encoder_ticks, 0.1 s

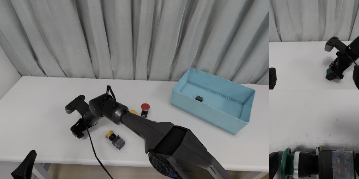R joints 48 156 -136 9 45 -15, 409 189 13, 27 44 -86, 85 -53 -1, 99. L joints -4 -1 2 6 13 -8, 183 283 198, 99 -4 -13, -4 -100 1, 101. Camera 10 -5 567, 75 -1 -66, 0 -100 2
2595,3818,504,2149,2563,1876,99,2005,2039,2067,2114,2196,1952,101

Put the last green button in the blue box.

2594,3814,509,2151,2553,1876,100,2005,2039,2067,2114,2196,1952,101
